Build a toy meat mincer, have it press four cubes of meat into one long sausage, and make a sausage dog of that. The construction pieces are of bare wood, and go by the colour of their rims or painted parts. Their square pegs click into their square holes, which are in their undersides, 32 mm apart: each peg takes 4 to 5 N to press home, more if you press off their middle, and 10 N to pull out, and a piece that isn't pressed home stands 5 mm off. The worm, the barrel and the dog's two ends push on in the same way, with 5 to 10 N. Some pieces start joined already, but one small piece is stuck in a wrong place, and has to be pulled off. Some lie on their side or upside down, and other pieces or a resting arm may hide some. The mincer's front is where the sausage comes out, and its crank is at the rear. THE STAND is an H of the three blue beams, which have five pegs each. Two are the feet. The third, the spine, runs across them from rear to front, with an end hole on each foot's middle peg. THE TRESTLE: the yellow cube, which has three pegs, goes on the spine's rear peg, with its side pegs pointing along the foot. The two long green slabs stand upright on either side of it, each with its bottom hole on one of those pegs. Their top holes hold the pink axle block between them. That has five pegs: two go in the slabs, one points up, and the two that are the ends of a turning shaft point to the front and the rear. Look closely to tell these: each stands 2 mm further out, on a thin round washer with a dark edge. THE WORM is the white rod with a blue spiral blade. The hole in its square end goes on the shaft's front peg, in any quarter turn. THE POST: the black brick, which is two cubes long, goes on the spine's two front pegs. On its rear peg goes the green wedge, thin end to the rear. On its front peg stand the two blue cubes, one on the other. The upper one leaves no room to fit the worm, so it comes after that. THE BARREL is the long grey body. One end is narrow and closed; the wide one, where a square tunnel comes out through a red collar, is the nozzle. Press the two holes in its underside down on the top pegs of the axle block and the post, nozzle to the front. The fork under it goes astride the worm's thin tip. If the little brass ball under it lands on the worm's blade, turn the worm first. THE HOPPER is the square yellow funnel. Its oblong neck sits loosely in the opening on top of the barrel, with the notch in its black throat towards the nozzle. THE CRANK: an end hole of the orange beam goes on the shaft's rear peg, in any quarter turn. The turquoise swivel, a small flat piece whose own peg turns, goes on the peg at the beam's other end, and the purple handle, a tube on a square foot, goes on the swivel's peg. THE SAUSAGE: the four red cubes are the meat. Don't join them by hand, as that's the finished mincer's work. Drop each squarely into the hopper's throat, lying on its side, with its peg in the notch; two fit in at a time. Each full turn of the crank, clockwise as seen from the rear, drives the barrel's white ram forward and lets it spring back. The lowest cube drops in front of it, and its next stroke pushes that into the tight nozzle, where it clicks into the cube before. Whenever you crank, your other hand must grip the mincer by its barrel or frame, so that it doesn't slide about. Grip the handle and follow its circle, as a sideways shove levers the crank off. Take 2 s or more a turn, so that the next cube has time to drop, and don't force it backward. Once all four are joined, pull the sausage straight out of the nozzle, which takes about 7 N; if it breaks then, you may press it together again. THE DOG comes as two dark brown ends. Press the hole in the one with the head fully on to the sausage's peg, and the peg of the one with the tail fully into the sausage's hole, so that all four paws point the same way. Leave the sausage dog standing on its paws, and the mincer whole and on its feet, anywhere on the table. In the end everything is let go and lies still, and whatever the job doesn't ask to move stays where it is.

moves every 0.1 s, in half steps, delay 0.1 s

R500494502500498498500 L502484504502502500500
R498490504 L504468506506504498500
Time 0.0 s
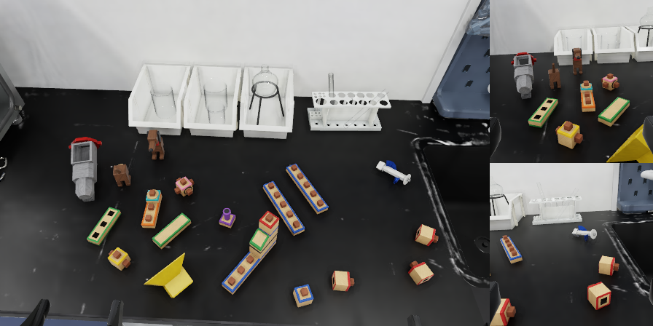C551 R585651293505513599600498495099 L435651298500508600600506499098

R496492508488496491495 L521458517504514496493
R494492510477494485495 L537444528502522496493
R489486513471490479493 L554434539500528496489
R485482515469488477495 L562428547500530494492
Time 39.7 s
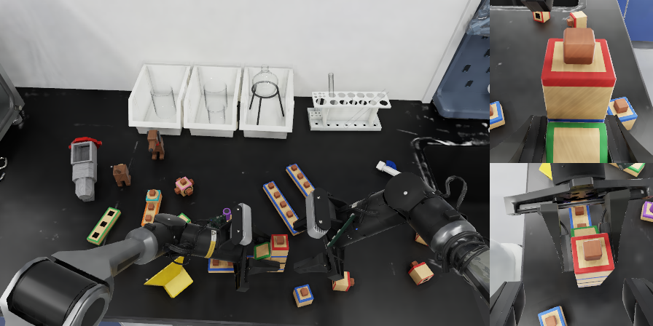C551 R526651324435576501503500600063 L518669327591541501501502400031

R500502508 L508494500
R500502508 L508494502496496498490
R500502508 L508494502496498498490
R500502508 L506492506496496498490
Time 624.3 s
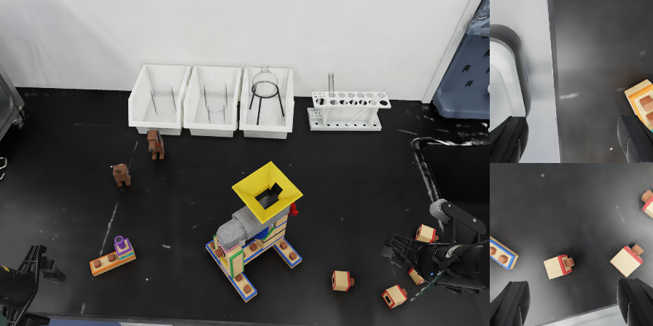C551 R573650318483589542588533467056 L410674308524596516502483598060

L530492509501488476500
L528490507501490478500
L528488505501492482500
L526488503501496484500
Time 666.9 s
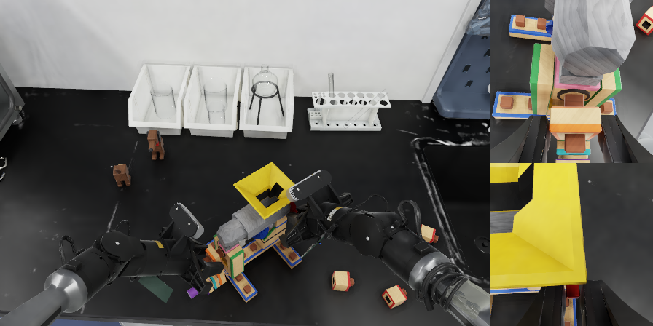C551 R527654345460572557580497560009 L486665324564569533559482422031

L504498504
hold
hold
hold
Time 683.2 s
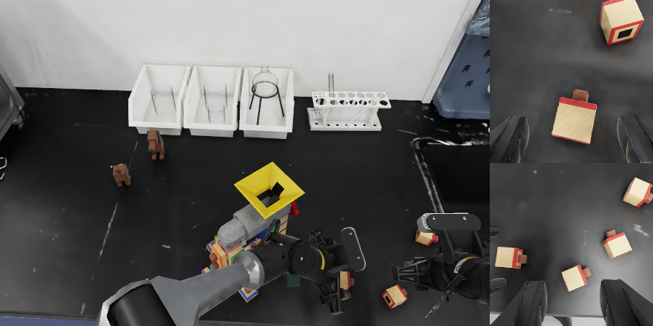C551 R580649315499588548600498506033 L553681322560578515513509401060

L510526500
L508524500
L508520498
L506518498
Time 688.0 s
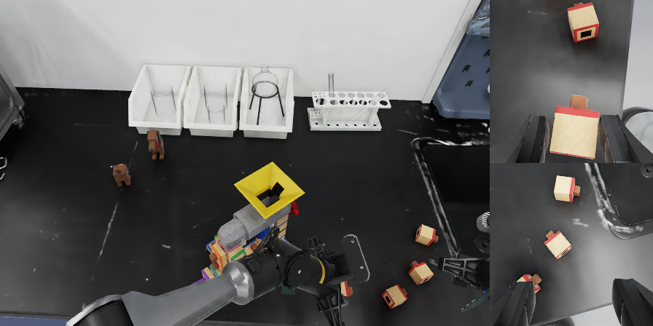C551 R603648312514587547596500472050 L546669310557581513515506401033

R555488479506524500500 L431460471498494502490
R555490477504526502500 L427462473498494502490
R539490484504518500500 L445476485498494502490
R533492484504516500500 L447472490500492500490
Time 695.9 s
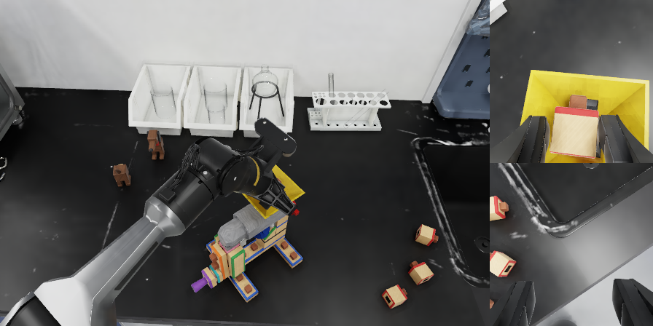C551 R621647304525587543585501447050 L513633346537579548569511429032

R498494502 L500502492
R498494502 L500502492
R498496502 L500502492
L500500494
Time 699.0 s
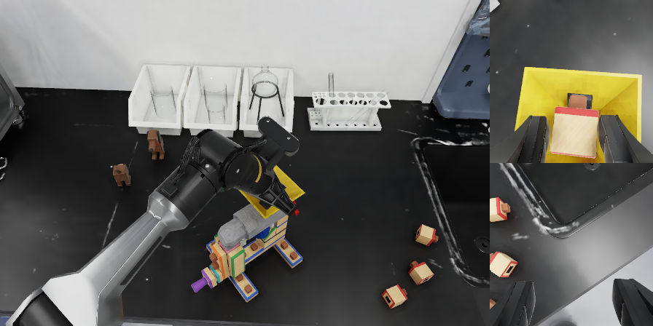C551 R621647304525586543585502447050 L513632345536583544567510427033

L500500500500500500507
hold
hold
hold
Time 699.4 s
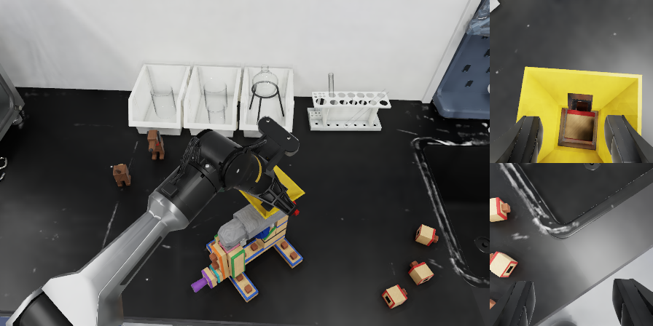C551 R621647304525586543585502447050 L513632345536583544567510427041

hold
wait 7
L500492500
L500484500
L500464500506498496500
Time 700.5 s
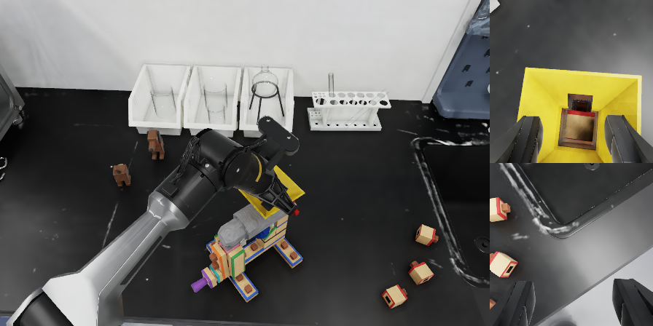C551 R621647304525586543585502447050 L513631345536582544567510427041

L502450500510498492500
L520430505515500485500
L535412510521502481500
L571406515527508473500
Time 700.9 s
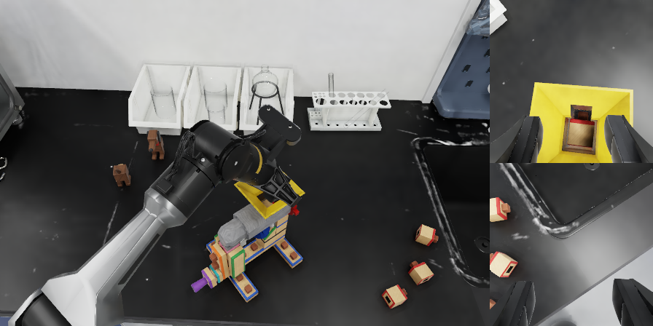C551 R621647304525586543585502447050 L516621346541576550567511427041

L599418517529512471500
L609444511523512473509
L606464501519512475509
L596472495515512477500
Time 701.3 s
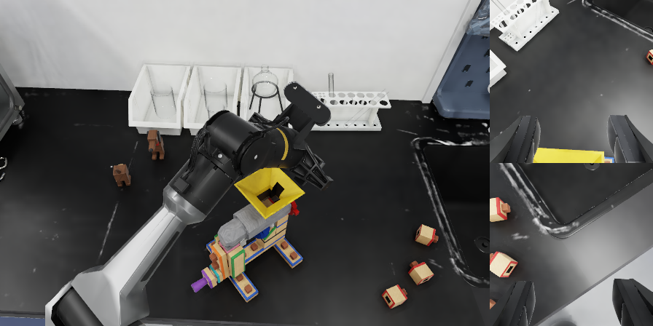C551 R621647304525586543585502447050 L532613348553565555563513424049

L570472497513508479500
L558478491509506484505
L549480488507506484505
L545482486507506486500
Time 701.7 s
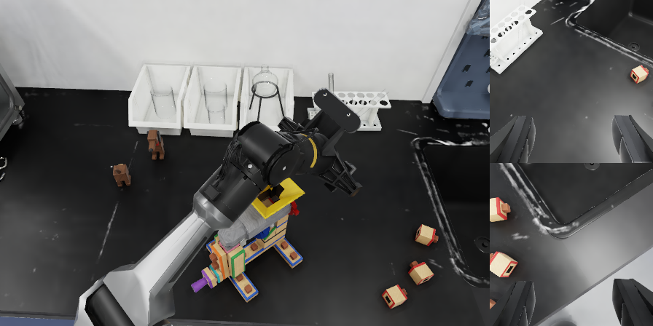C551 R621647304525586543585502447050 L542614347559560554560512421053

L541482488507504486500
L534482490505504488500
L528482491505502488500
L520478495506502490500
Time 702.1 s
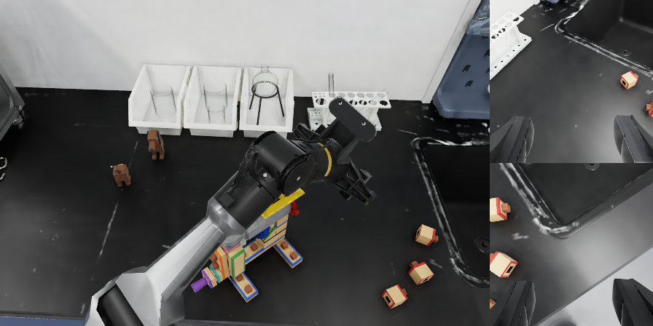C551 R621647304525586543585502447050 L548617346562559552558511419054

L518474493506502490500
L518478493506502490500
L518480491504502490500
L520478489504502490500
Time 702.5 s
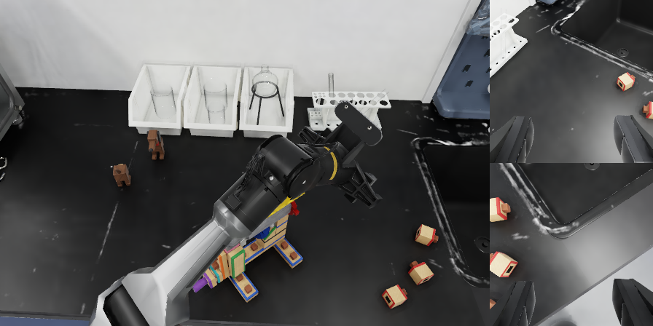C551 R621647304525586543585502447050 L550617345563558552557511418054

L516480491504502490500
L510476496504500490500
L506470496506500490500
L504470498506500490500
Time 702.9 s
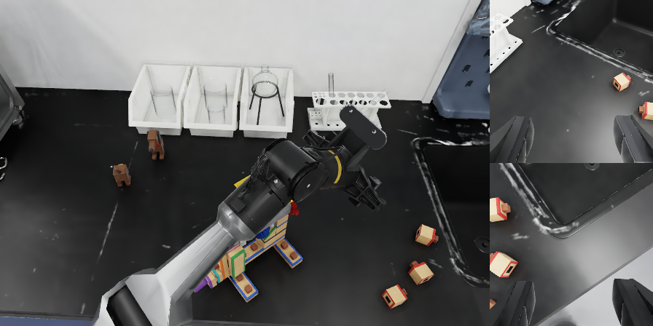C551 R621647304525586543585502447050 L551618344563559551556511418054

L504470498506498490500
L504472498506498492500
L504472496504500492500
L502472498506500492500
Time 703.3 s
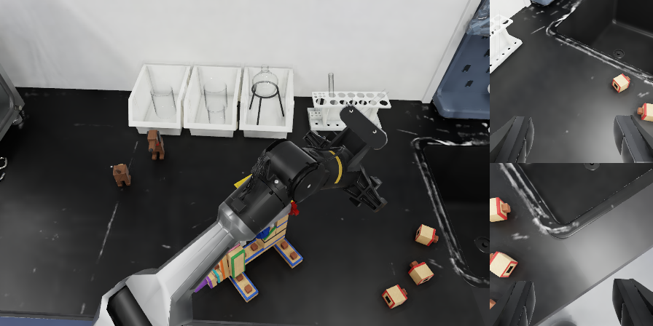C551 R621647304525586543585502447050 L552618344564558551556510418054

L500472498506498492500
L500472498506500492500
L500468498506500492500
L500466498506500492500
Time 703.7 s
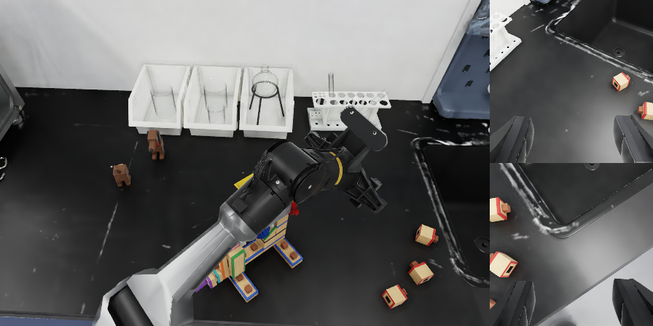C551 R621647304525586543585502447050 L552619344563559550556510418054

L500464496506500490500
L500466496506500492500
L500468496506500492500
L500468496506500492500
L500468496506500492500
L500468496506500492500
L500468496506500492500
L500468496506500492500
L500468496506500492500
L500470498506500492500
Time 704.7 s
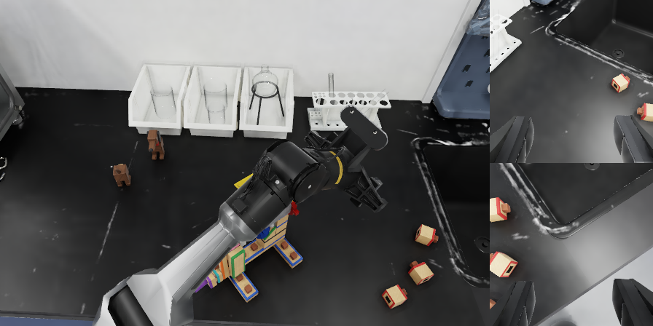C551 R621647304525586543585502447050 L552618344564558551556510418054

L500476498504498494500
L500484498
L500490498
L500490498
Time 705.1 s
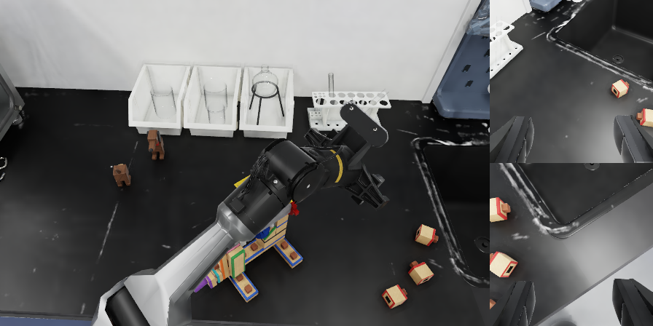C551 R621647304525586543585502447050 L552616344565556551556510418054

L498490498
L498490500
L498490500
L498490500
L498490500
L498490500
L498490500
L498490500
L498492500
L500492500
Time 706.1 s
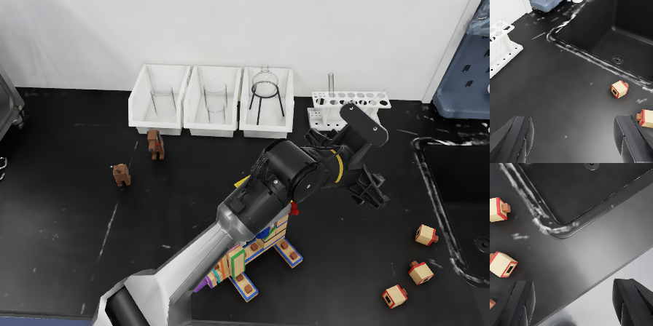C551 R621647304525586543585502447050 L552616344565556552557509418054

L500494500
L498494500
hold
hold
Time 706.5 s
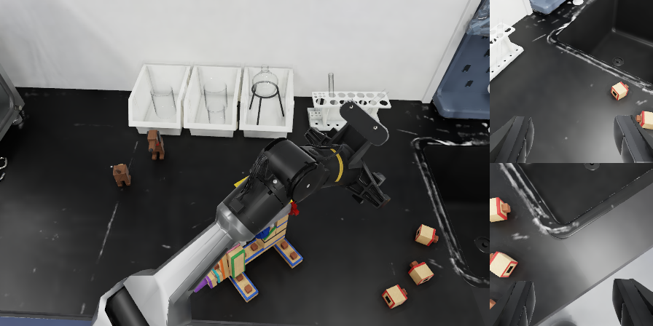C551 R621647304525586543585502447050 L552615344565555552557509418054

L506506496500502500500
L514512491
L531532479496506502505
L547550470494510504505
L543548472494508504500
L547562472492508506500
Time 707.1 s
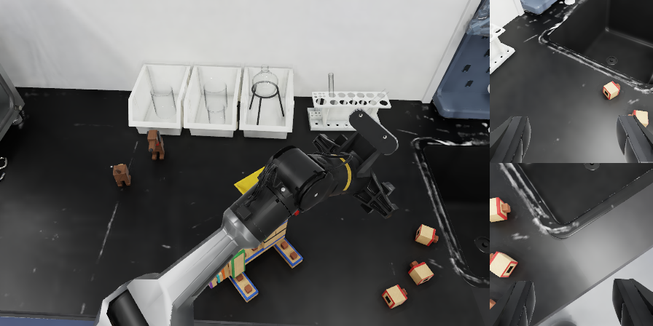C551 R621647304525586543585502447050 L557618339567556549553509416058

L549576470490508506500
L552584465490510506500
L539568474492508504500
L535568472490506506500
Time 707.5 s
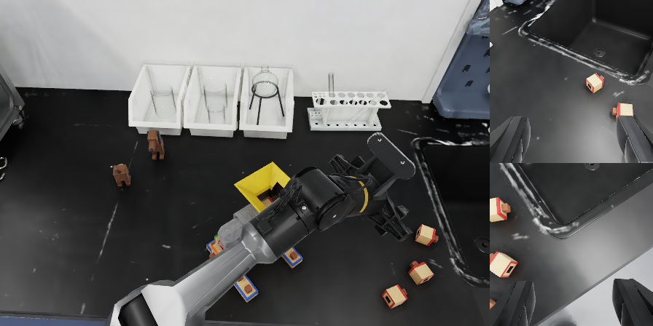C551 R621647304525586544585502447050 L564628334568559544549508413058

L534572466490506506500
L538582462488508509500
L531570471490506508500
L527574469490506508500
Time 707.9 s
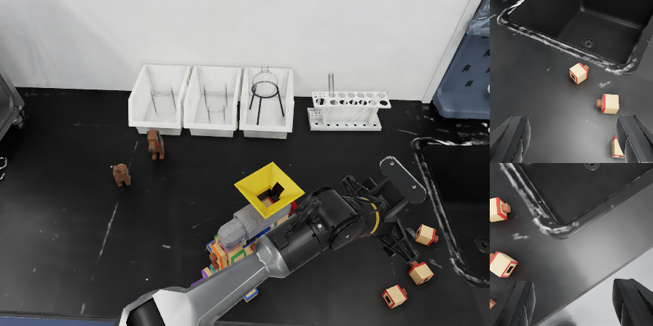C551 R621647304525586544585502447050 L569637328567563539546506411058

L524580467490506510500
L524588463488506511500
L519570471490504508500
L515574469490504510500
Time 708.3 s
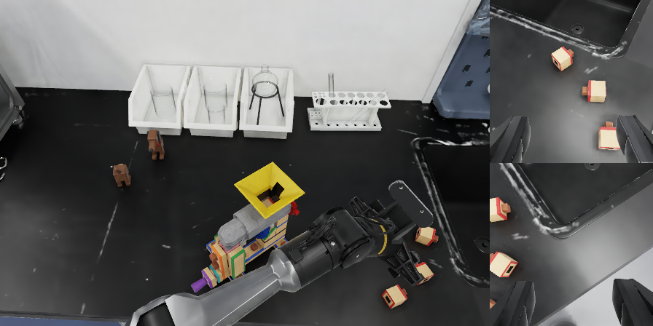C551 R621647304525586544585502447050 L572647323565567534542505410058

L512582465488504511500
L512592463489504513500
L509578472488504511500
L509578472488504511500
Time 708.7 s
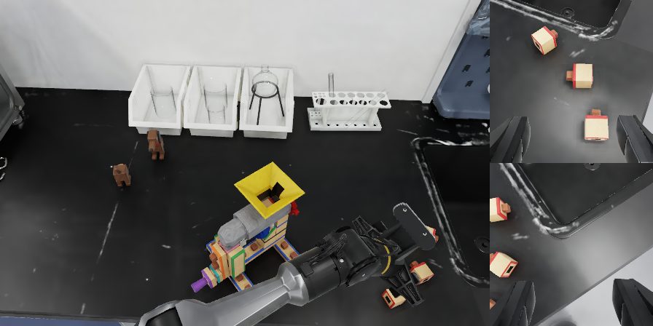C551 R621647304525586544585502447050 L574657318563572530540504408058

L507578472491504512500
L505578474491504512500
L501574476493502512500
L499554482492502508500
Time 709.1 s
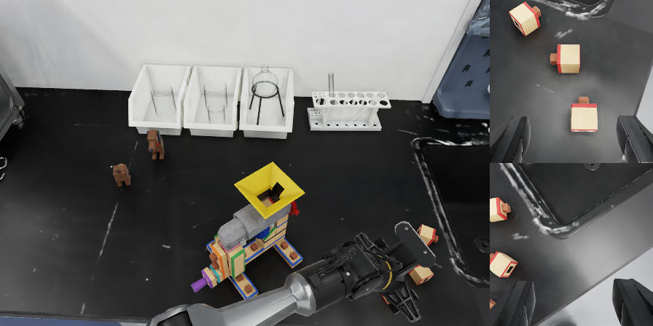C551 R621647304525586544585502447050 L575666314560575527538502408058

L501546486494502506500
L502542490494502506500
L500544490494500508500
L498544490494500508500
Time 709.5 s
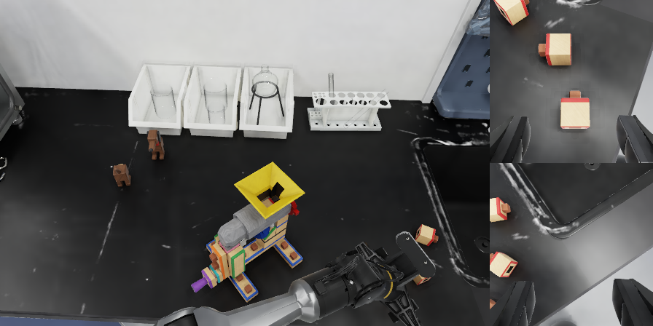C551 R621647304525586544585502447050 L576671313559576525538502407058

L500540490494500508500
L500536490496502506500
L498530492496502506500
L500526496496500506500
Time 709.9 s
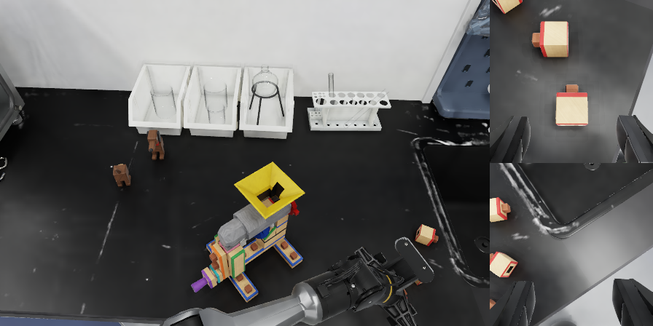C551 R621647304525586544585502447050 L576674312558577525538501407058

L500528496496500506500
L498526496496500504500
L496520494
L496514496
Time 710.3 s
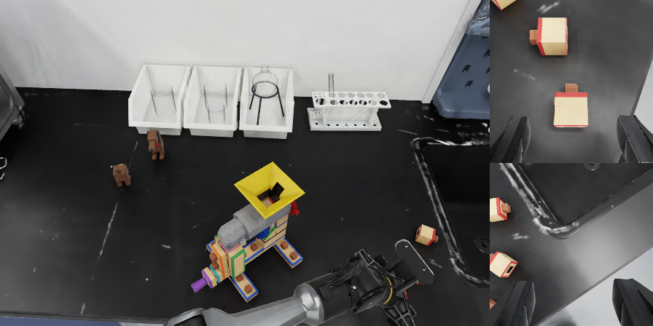C551 R621647304525586544585502447050 L577676312558578524538501407058

L496516494
L494516494496502506500
L494516494496502506500
L494516494498500506500
L496516494498502506500
L494516494496500506500
L494516496496500506500
L494514496
L494514496
L494514494
